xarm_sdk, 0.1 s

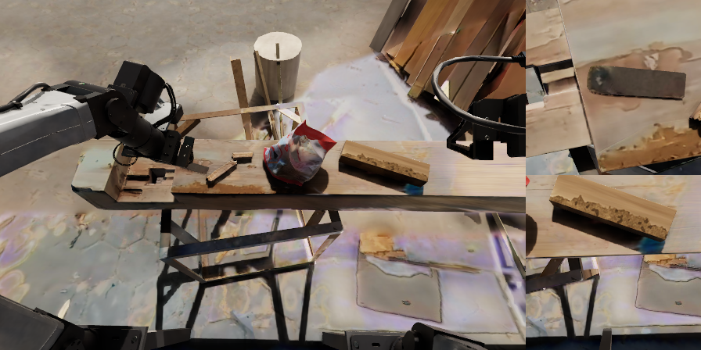R 272 -346 309, 46 0 -89, -2 -100 -1, 98. L 387 190 103, 32 -4 -95, -19 -98 -2, 98. Camera 53 -39 585, 50 2 -86, 2 -100 -1
right.set_servo_cartesian([271.9, -346.1, 308.8, -179.3, -27.6, -1.5])
right.set_gripper_position(850)
left.set_servo_cartesian([387.4, 190.4, 103.1, -178.9, -19.0, -11.3])
left.set_gripper_position(850)

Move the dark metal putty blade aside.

left.set_servo_cartesian([397.9, 178.6, 98.6, -179.6, -18.7, -13.5])
